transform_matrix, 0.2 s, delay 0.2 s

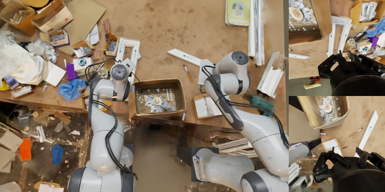R 476 -222 313, -1 4 -100, 99 -15 -1, 87. L 513 305 287, 30 15 -94, -5 99 15, 31. Camera 174 135 1285, 20 1 -98, 4 -100 0
right matrix: 0.151 0.988 -0.009 0.476 0.988 -0.151 0.041 -0.222 0.039 -0.015 -0.999 0.313; gripper: 0.087
left matrix: -0.954 -0.049 0.297 0.513 -0.002 0.988 0.154 0.305 -0.301 0.146 -0.942 0.287; gripper: 0.031

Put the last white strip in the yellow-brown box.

right matrix: 0.150 0.989 -0.003 0.502 0.989 -0.150 0.001 -0.292 0.001 -0.003 -1.000 0.311
left matrix: -0.958 -0.045 0.283 0.468 -0.013 0.993 0.113 0.243 -0.287 0.105 -0.952 0.290; gripper: 0.037
